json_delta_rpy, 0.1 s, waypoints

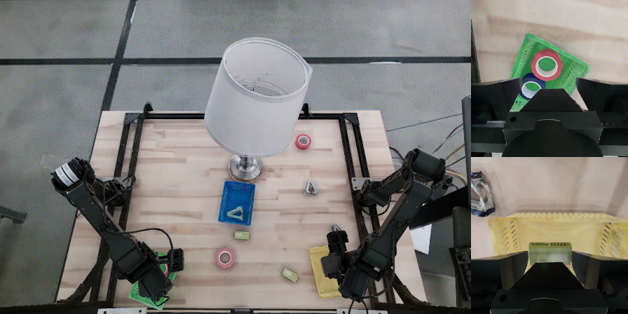R -232 -297 60, -1 18 -98, -99 -14 -2, 51. L -241 265 97, -2 0 -100, 15 -99 -1, 78. Camera -311 9 1052, 42 1 -91, 1 -100 -1

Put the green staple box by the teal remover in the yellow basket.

{"right": {"position": {"x": -0.1, "y": 0.1, "z": -13.9}, "rotation": {"roll": 0.0, "pitch": 0.3, "yaw": -2.0}, "grip": 0.13}, "left": {"position": {"x": -0.3, "y": 0.1, "z": -0.4}, "rotation": {"roll": 0.0, "pitch": 0.0, "yaw": -0.1}}}
